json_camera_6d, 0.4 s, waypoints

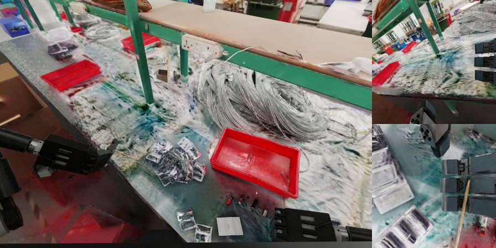R 356 445 594, 24 85 47, 50 30 -81, 9, tips -112 -72 125, -88 -85 117, -64 -102 117, -43 -121 111. L -417 96 707, -30 -39 87, 95 -20 24, 114, tips -111 41 144, -161 174 130, -136 197 129, -109 215 122. Base. Camera 768, -1 -69 -72
{"right": {"position": [0.356, 0.445, 0.594], "rotation": [0.829, -0.431, 0.356, 0.504, 0.301, -0.810], "gripper": 0.009, "thumb": [-0.112, -0.072, 0.125], "index": [-0.088, -0.085, 0.117], "middle": [-0.064, -0.102, 0.117], "ring": [-0.043, -0.121, 0.111]}, "left": {"position": [-0.417, 0.096, 0.707], "rotation": [-0.075, -0.898, -0.434, 0.950, -0.197, 0.244], "gripper": 0.114, "thumb": [-0.111, 0.041, 0.144], "index": [-0.161, 0.174, 0.130], "middle": [-0.136, 0.197, 0.129], "ring": [-0.109, 0.215, 0.122]}, "base": [0.000, 0.000, 0.000]}

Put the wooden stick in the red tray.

{"right": {"position": [0.368, 0.420, 0.623], "rotation": [0.818, -0.426, 0.386, 0.523, 0.273, -0.808], "gripper": 0.008, "thumb": [-0.112, -0.072, 0.125], "index": [-0.088, -0.085, 0.117], "middle": [-0.065, -0.103, 0.117], "ring": [-0.043, -0.121, 0.111]}, "left": {"position": [-0.417, 0.096, 0.707], "rotation": [-0.070, -0.897, -0.436, 0.949, -0.194, 0.247], "gripper": 0.114, "thumb": [-0.112, 0.041, 0.144], "index": [-0.161, 0.174, 0.130], "middle": [-0.135, 0.196, 0.130], "ring": [-0.109, 0.215, 0.122]}, "base": [0.000, 0.000, -0.001]}
